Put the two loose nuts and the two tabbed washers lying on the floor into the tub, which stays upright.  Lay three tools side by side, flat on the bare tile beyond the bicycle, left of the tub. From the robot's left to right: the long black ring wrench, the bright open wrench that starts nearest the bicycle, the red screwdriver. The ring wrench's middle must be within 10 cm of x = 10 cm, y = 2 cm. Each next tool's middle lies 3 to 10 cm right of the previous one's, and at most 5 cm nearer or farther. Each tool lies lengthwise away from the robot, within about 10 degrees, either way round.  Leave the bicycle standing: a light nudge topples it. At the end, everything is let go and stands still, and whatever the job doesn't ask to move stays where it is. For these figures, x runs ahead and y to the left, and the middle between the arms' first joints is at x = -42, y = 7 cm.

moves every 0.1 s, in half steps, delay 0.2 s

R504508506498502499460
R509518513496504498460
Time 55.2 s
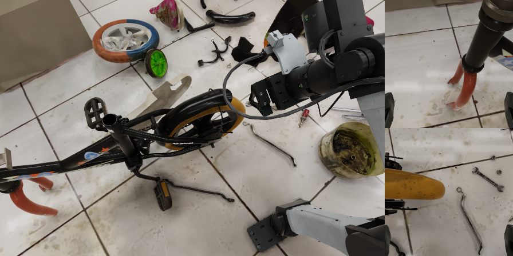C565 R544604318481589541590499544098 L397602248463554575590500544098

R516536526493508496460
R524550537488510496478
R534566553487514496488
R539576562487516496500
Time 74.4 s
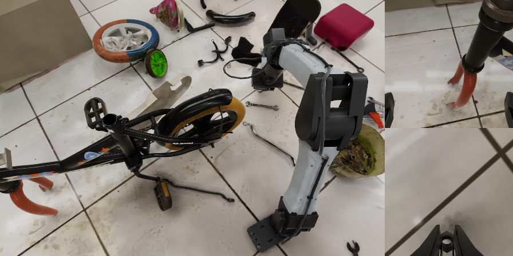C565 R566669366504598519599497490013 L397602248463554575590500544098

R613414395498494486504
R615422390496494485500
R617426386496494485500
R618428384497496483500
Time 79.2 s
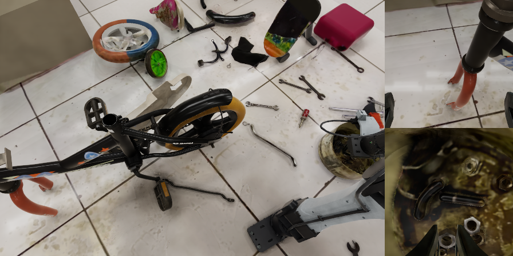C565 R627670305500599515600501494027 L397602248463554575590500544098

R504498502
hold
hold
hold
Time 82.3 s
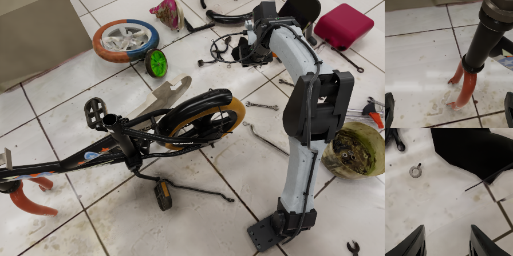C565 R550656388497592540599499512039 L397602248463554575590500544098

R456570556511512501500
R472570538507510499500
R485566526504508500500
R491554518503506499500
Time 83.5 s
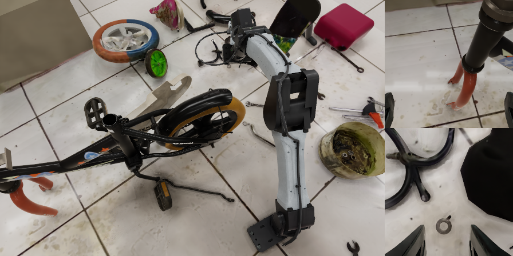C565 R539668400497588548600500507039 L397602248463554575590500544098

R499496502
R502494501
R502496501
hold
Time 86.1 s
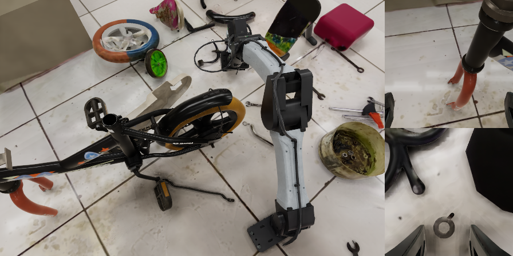C565 R539675399498589546600499506039 L397602248463554575590500544098

R496518504
R494518504
R493518505
R496518504
R496516503
R497516501
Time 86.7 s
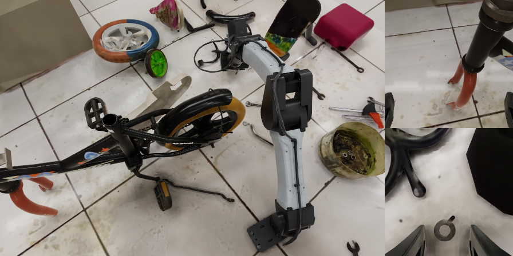C565 R539675399498589547600499506039 L397602248463554575590500544098

R498516499
R499516497
R500516496
R501516494
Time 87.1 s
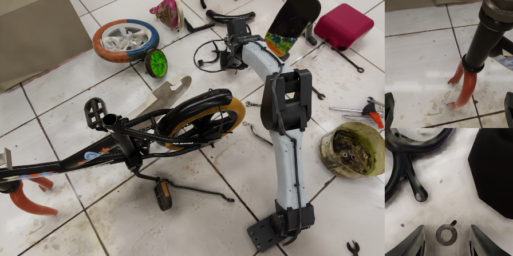C565 R538675400498588548600499506039 L397602248463554575590500544098

R499516493
R501516494
R501516494496500498473
R501514494496500500473
R506514492495500497486
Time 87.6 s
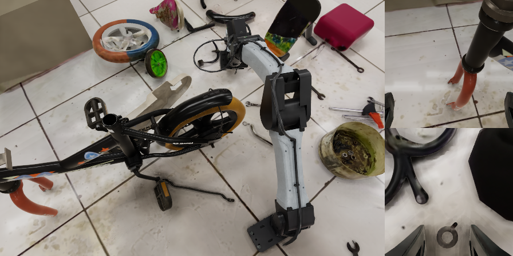C565 R538675400497588548600500506032 L397602248463554575590500544098

R511516487494500499495
R509514487494500499495
R509516487494500499495
R507514486492500498505
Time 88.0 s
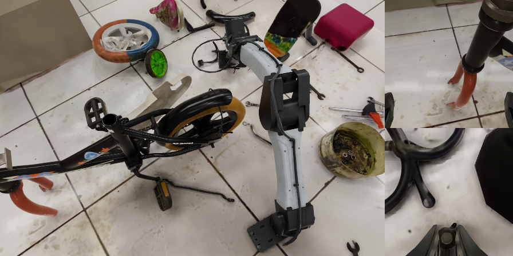C565 R537675401497587549600499506017 L397602248463554575590500544098

R505514485492500498500
R507484486494500499500
R509454487
R511454487
R506458492
R504458502
R501458507508500502500
R508448502508500502500
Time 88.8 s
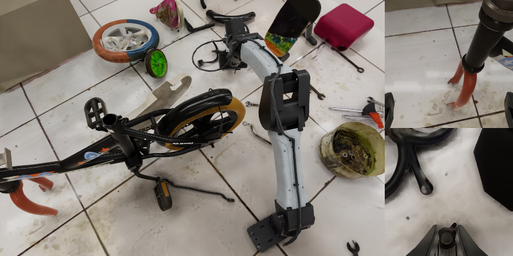C565 R537675398498590544600499506017 L397602248463554575590500544098

R515438496506502501500
R540426473504506497500
R565412450500512496500
R594400424497518492500
R612386419502522492500
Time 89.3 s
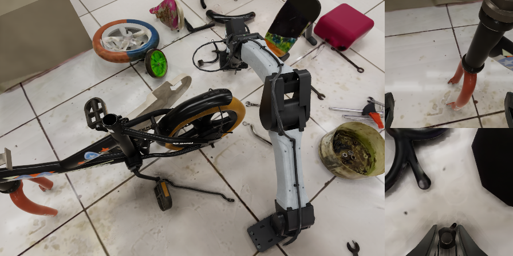C565 R540675394500592540600498505017 L397602248463554575590500544098

R620376417507524490500
R621376415508526488500
R621384410509526487500
R621396406507526486500
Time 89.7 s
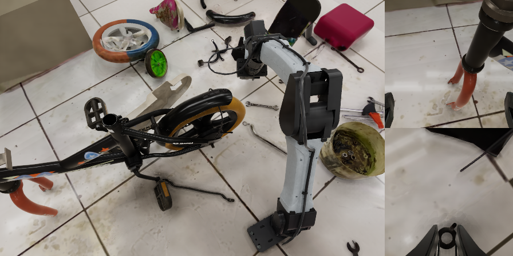C565 R556668380508594532600493496017 L397602248463554575590500544098

R621406400507526486500
R622408398508526484500
R622410398511526483500
R621410395511526483500
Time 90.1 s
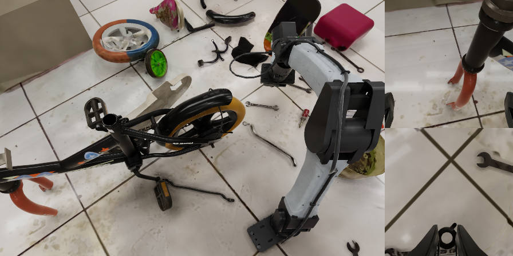C565 R577658361520595526597485480017 L397602248463554575590500544098

R620414394512526481500
R619418392511526479500
R618424389509526478500
R618428389509528478500
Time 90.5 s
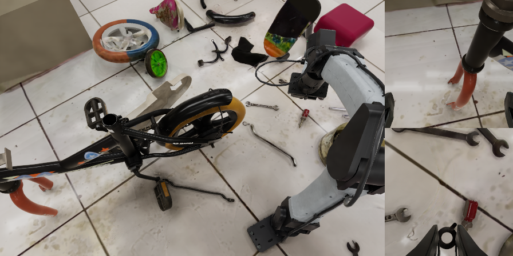C565 R594652346528593522592480467017 L397602248463554575590500544098

R619438387509528478500
R616450384508528479500
R610478387505528485500
R606500394507526490500
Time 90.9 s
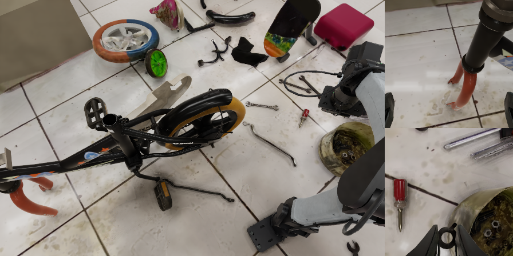C565 R615646325539591514582472450017 L397602248463554575590500544098

R589530419510522498500
R576550442513516504500
R556556477520508505500
R547564499521504506500
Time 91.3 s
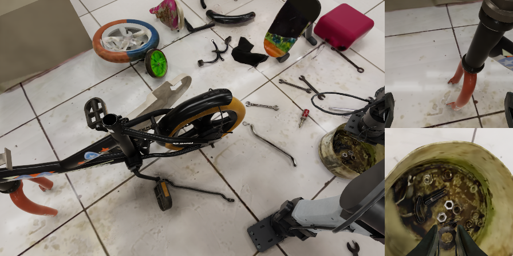C565 R629654306538592503572472437017 L397602248463554575590500544098

R537556512521500504500
R530542520521498499500
R526522524519496494500
R522510522518496491500
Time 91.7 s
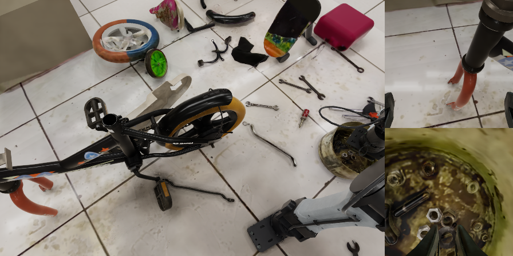C565 R634668303531595504571480433017 L397602248463554575590500544098

R520494519516498490500
R515486514513498491500
R513484511511498492500
R509484509508498493500
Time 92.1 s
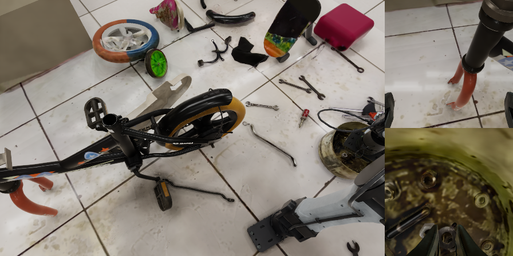C565 R635672304531595507572481433017 L397602248463554575590500544098

R509484509508498493500
R510484507508498493500
R508484506508498493500
R506484505507500495500
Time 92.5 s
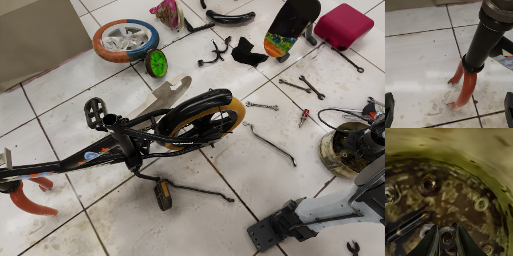C565 R636672304532594508572481433017 L397602248463554575590500544098

R504484504504500496500
R503486504
R504486502
R504490502
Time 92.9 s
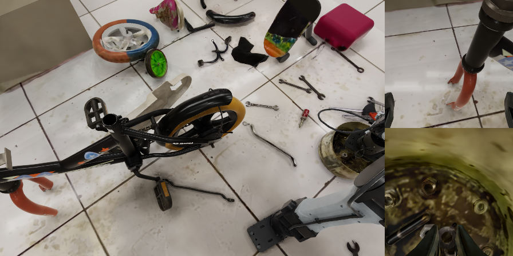C565 R636671305533594510572482433017 L397602248463554575590500544098

R502494501
hold
hold
R502498501500500500516
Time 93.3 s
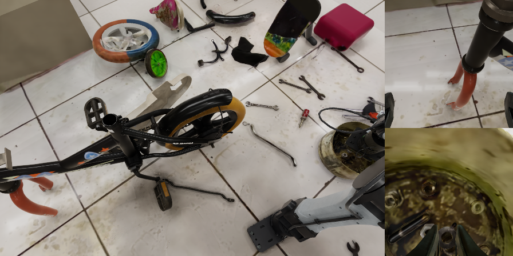C565 R636670305534593511572482432017 L397602248463554575590500544098

R502496501500500500516
R502496501500500500510
R502496501
R500484500
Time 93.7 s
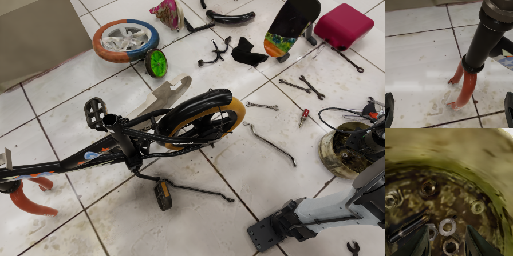C565 R636670305534593511572482432032 L397602248463554575590500544098

R500472500
R497446501502504501507
R495428502504506500507
R475412501508518502500
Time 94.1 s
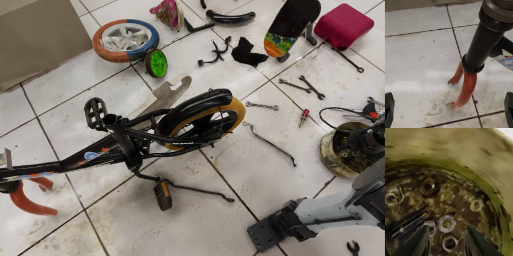C565 R636667305534593511572482433035 L397602248463554575590500544098

R454406497511528505500
R420406507514540512500
R393408523517546515500
R362438534516550526500
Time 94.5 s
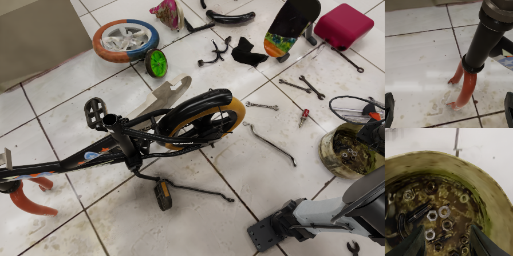C565 R634653306537592514566485426038 L397602248463554575590500544098

R346466535513552536500
R340506534505552545500
R338530533499552551500
R341550537493554555500
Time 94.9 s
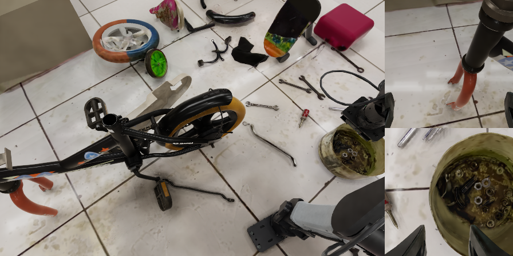C565 R610641316528594519552502415038 L397602248463554575590500544098

R342566540488554556500
R343574542483554556500
R341572541482554554500
R350566541482554549500
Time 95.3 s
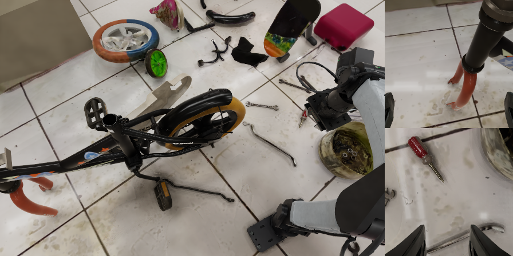C565 R585648324506599513534510406038 L397602248463554575590500544098

R356564542480552544500
R375560540481548538500
R388558536481544533500
R411556525484538528500
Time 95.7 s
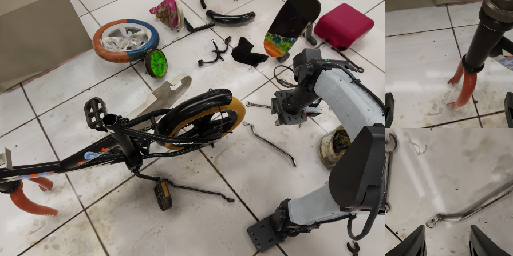C565 R562658330486599505512507401038 L397602248463554575590500544098

R428556520485530521500
R450550511488522514500
R465550503489514508500
R480540495489508504500
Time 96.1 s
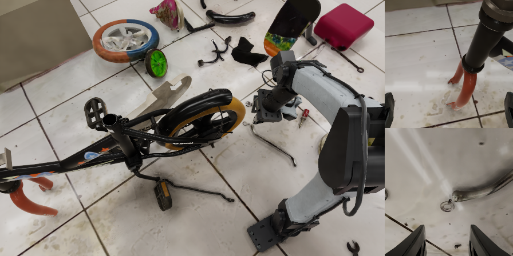C565 R552663334476597504499503400038 L397602248463554575590500544098

R488536487488506501500
R491532482487504500500
R493530479487502500500
R493528479487500500500
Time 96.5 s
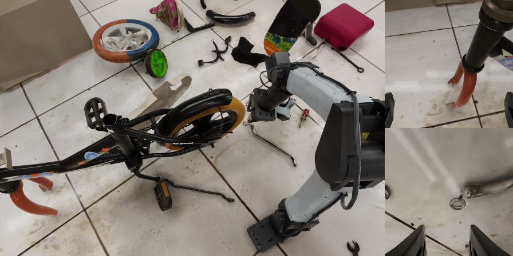C565 R549665337474596506494505400038 L397602248463554575590500544098

R494530477487500500500
R495526479487500500500
R496516485491500500500
R499504493
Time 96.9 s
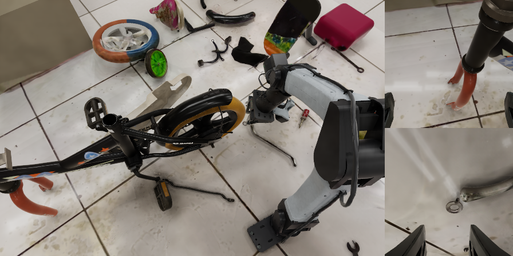C565 R549668335474596503494501400038 L397602248463554575590500544098

R500498496
R500498496
R500498496
hold
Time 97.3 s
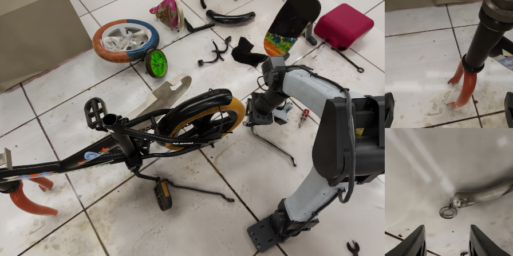C565 R548669334474596501494499400038 L397602248463554575590500544098

hold
hold
hold
hold
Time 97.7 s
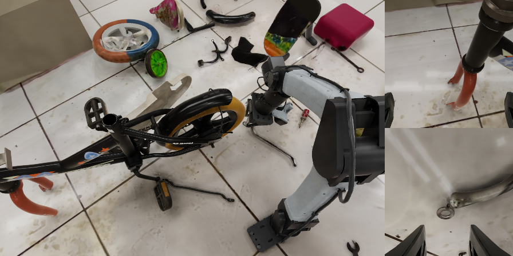C565 R548669334474596500494498400038 L397602248463554575590500544098

R496506504
R490516506
R488524505
R490532506
R495534506
R498530508
R501526507503502499500
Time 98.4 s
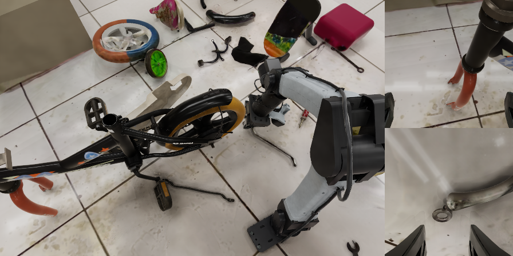C565 R547672333474596499494497400038 L397602248463554575590500544098

R502522505501502498500
R502518505
R502514505
R502514505
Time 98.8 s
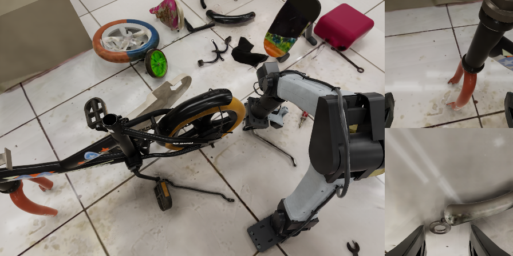C565 R547675333474596499493497400038 L397602248463554575590500544098

R502514505
R502514505
R502514505
R502514505
R502514505
R502514505501500498473
R502514505501500498473
R503514504499500497486
R502514501
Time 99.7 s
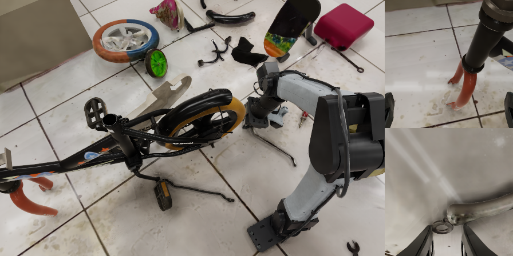C565 R546675333474596500493498400021 L397602248463554575590500544098

R502512501
R502512501
R502512501498500499506
R502512501
R505484498500500500500
R510454494502500501500
R510454494
R507456495
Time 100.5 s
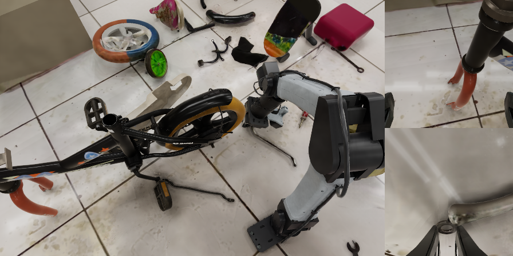C565 R546675333473596500493498400016 L397602248463554575590500544098

R504458506508498502500
R503460513511498501500
R510450516513498502500
R515440514514498503500
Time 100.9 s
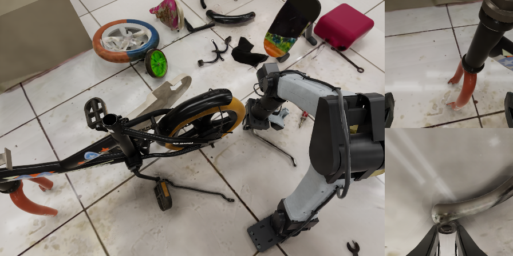C565 R547674331474596496493494400016 L397602248463554575590500544098

R540422513521496502500
R562412506525494504500
R594410491524490492500
R611412479521486481500
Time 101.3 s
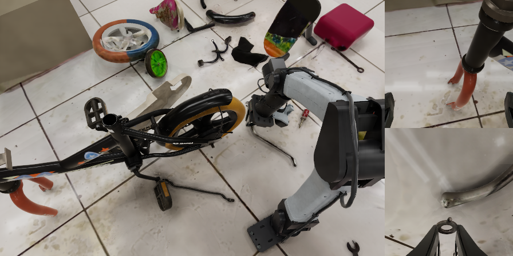C565 R550668332473596501494499400016 L397602248463554575590500544098

R627422465515482470500
R639426458513482460500
R649430451512482454500
R655430450511482452500
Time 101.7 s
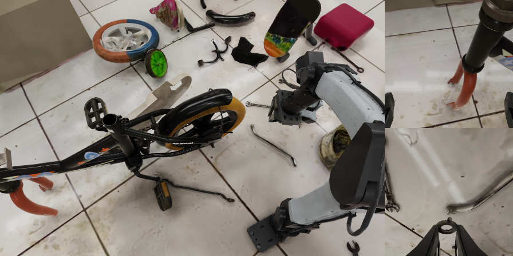C565 R570655328482598511497510401016 L397602248463554575590500544098

R656430448509480451500
R657432449507480450500
R658444447503480450500
R658454447498480450500
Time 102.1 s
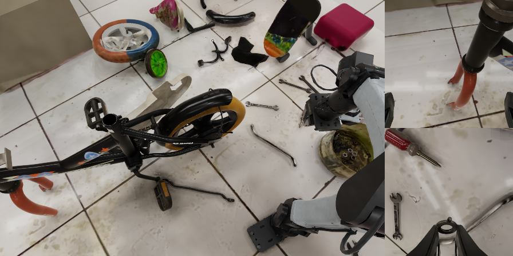C565 R590648321499599514502514401016 L397602248463554575590500544098

R654486447492478458500
R650512450488476465500
R629546461488474479500
R607580469485472490500
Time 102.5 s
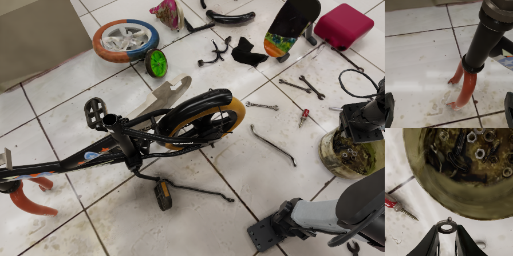C565 R613645310517598511509510401016 L397602248463554575590500544098

R571596479485470499500
R546594487489470504500
R529576496495476502500
R521564502500482500500
